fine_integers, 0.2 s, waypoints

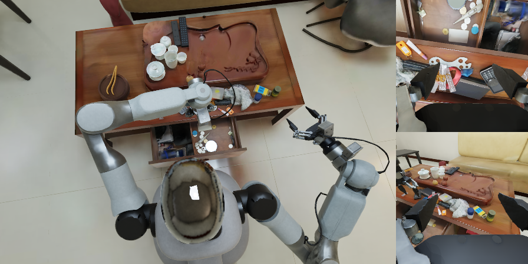R 297 -443 608, 89 38 -25, 40 -92 2, 92. L 419 -74 399, 11 -4 -99, -11 99 -5, 85. Camera 71 -14 1398, 25 -4 -97, -14 -99 0
29720,-44336,60796,-22607,-4908,-17654,9220,41889,-7372,39917,-1713,30250,-640,8458

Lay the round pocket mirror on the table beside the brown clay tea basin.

29720,-44336,60796,-22607,-4908,-17654,9220,35475,-10048,37899,-922,30792,-375,8496
